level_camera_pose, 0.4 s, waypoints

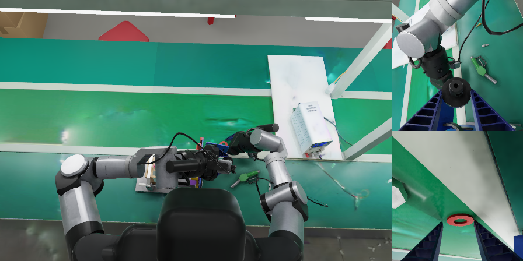R 152 1218 480, -43 87 26, -52 0 -85, 46. L 122 956 307, 74 63 24, -9 44 -89, 41. Camera 1227, 1 91 41, 100 -1 0
R538805370457587526448500415046 L530739327574563524491544411041

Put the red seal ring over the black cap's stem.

R538804369457587526447500415000 L530739327575562524492544411000
